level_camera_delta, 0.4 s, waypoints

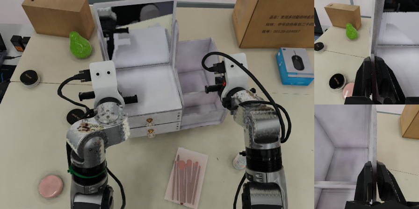R 157 523 385, -14 51 85, 99 0 16, 5. L -112 484 349, -17 42 89, 99 3 17, 5. Camera 668, 0 86 51, 100 0 0

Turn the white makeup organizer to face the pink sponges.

R534504456499561499495 L551509594498560497495
